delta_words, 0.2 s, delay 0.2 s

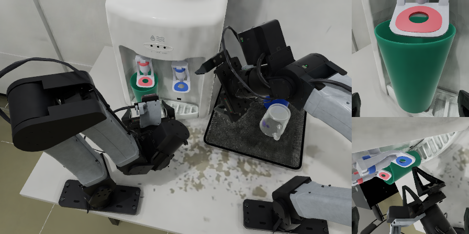R 82 492 426, -54 70 47, 47 71 -52, 97. L -80 626 474, -22 15 96, 98 -1 22, 92. Camera 719, 0 82 58, 100 0 0

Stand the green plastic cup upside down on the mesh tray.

L right 6 up 1 away 20 ccw 1 close 1
